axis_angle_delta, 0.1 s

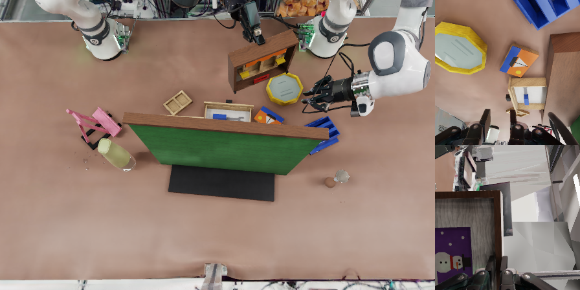R 367 136 469, 92 38 -6, 8 -3 100, 9. L 390 341 206, -23 -64 -73, 96 -27 -7, 26. Camera 870 30 1042, -34 -1 -94, 0 100 -2

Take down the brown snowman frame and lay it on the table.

right position: -6.5 -8.2 1.8; rotation: 0.04 -0.26 0.96 13.5; gripper: 0.0
left position: -1.9 -5.3 5.0; rotation: -0.72 0.44 -0.54 15.9; gripper: 2.6
